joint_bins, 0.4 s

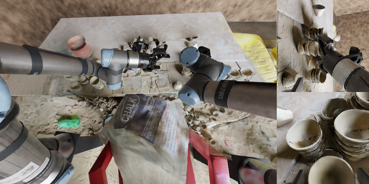R joints -39 -118 -106 -49 50 112, 597 -251 60, 48 -42 -76, -81 -55 -21, 87. L joints -113 -122 -112 23 47 -63, 503 -43 195, 32 -87 -37, 4 -38 93, 88. Camera 138 39 584, 40 10 -91, 11 -99 -6

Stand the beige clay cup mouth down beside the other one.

128 128 127 129 128 128 139 128 128 128 128 128 128 255
